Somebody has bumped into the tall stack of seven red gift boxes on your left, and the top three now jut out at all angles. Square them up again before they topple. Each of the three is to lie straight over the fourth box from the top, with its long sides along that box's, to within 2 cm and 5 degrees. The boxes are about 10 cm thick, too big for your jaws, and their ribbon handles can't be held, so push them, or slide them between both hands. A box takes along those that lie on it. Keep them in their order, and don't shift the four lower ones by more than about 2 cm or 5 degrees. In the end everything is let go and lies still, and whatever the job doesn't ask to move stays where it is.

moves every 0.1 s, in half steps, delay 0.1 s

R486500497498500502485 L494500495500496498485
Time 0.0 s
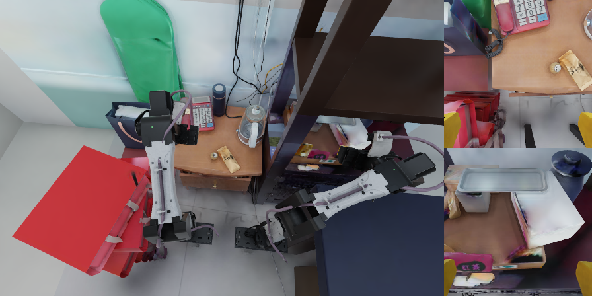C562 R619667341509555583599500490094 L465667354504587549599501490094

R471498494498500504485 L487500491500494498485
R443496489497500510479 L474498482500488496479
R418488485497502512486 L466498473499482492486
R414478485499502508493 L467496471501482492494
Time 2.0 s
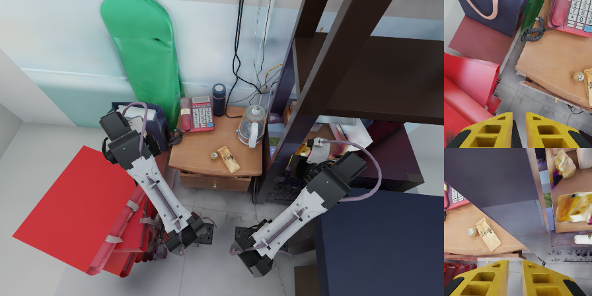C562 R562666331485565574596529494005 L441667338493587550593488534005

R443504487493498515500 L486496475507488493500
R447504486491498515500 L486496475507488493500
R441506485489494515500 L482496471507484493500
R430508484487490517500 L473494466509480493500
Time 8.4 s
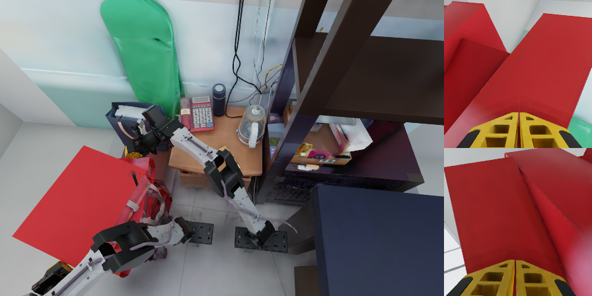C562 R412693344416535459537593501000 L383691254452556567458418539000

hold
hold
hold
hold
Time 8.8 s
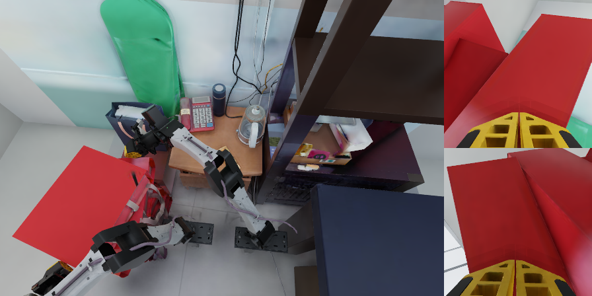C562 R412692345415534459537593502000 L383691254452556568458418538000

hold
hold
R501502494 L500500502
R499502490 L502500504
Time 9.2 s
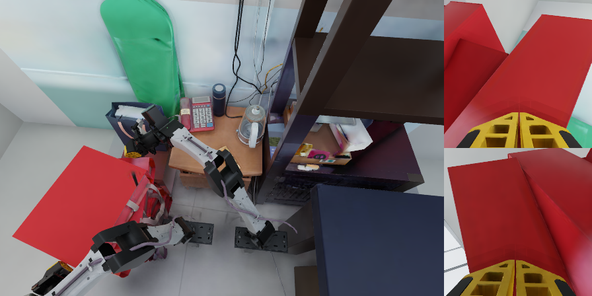C562 R412693345415534459537593502000 L383691254452556568458418538000

R494500478502500496500 L505502510500502498500
R489494471506502496500 L505500514500504498500
R487490461508502497500 L506498518500506500500
R488484459508502497500 L506498522500508500500
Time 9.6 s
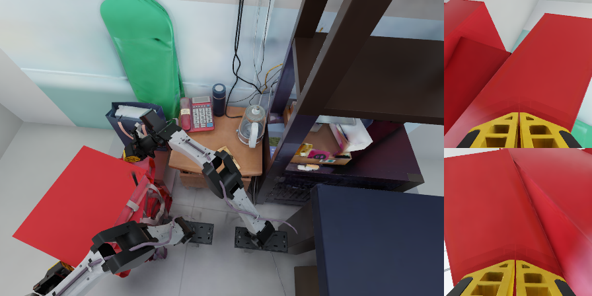C562 R410696339417536458539592502000 L383692254452555568457418537000

R492472458504498502500 L506496526500508500500
R494466458502494504500 L506492526500508500500
R492464449499488506500 L506492528502508500500
R491462443499486506500 L507492530502508500500
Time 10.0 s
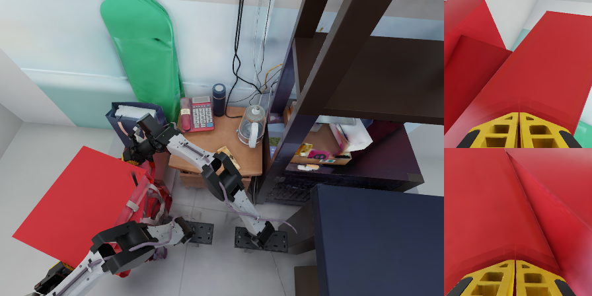C562 R409697338417538459541591502000 L384692255452555568457418536000

R489460437497484508500 L507490532502508500500
R488460431497482508500 L507490534502510498500
R488458425497480508500 L507490536502510498500
R487458419497476508500 L507490538502510498500
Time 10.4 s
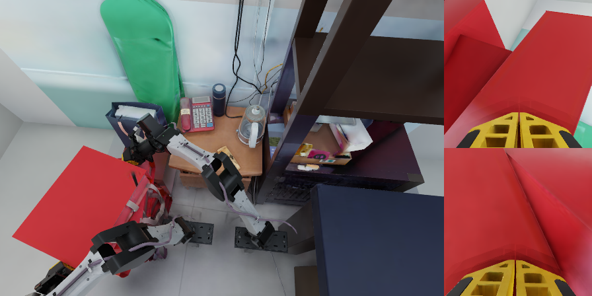C562 R409697338417538460541591501000 L384692255452555569457417536000

R487456415495476510500 L507490540502510498500
R486454409495474510500 L508490542502510498500
R486456409495474510500 L508490542502512498500
R486456409495474510500 L507488540500512498500
R486456409495474510500 L507488540500512500500
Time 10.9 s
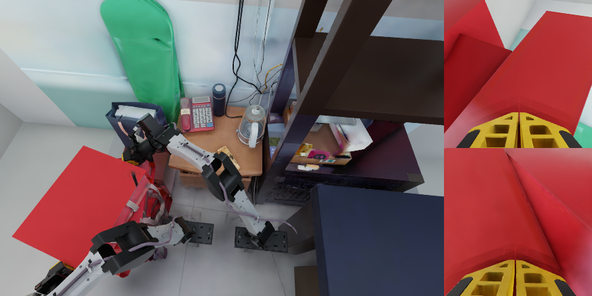C562 R409697338417538460541591501000 L384692255452554569456417534000

R486456409495474510500 L507488540500512500500
R486456409495474510500 L507488540500512498500
R486456409495474510500 L507490540500512500500
R486456409495474510500 L507488540500512500500
R486456409495474510500 L507488540500512500500
R485456413493472513500 L513488539500510498500
R483456413493472513500 L518488541502510498500
R477454422491468517500 L530488542504506496500
R474454426492466521500 L542490541503502494500
R468452432490462525500 L554488542503500492500
R468456432486458527500 L556486541503498490500
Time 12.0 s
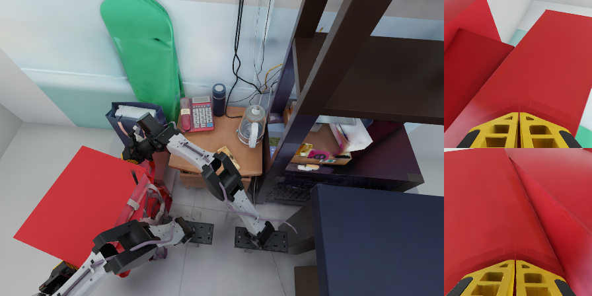C562 R408696339416537461540592502000 L386693255450551570454416529000

R468458430486456529500 L556484543503496490500
R472460430484454529500 L556482543505494490500
R472462430486454529500 L554482546505494492500
R474462428486454529500 L552482546505494494500
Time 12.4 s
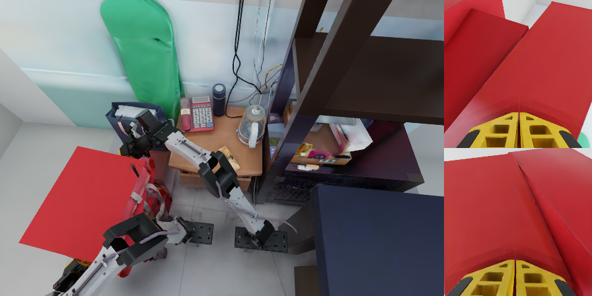C562 R405696343415530456533595503000 L394693257447552567449417523000

R476462428489454531500 L552480546506496496500
R478464428488454529500 L552480546506496496500
R480466425486454527500 L552482548506496496500
R480466427488454527500 L550482550504496496500
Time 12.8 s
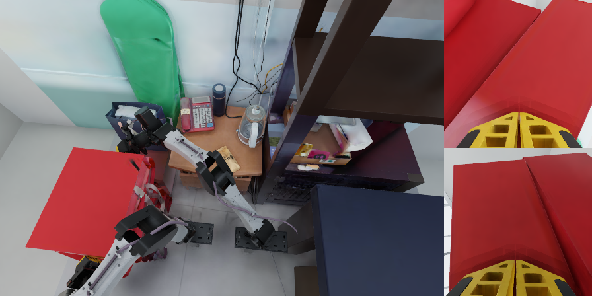C562 R402695345415522452523597505000 L401693259444551565445418517000

R487470423488456521500 L538482545
R489472421488458519500 L534482543504500496500
R489472421488458519500 L532484543506500497500
R491474420487458517500 L534484543506500497500
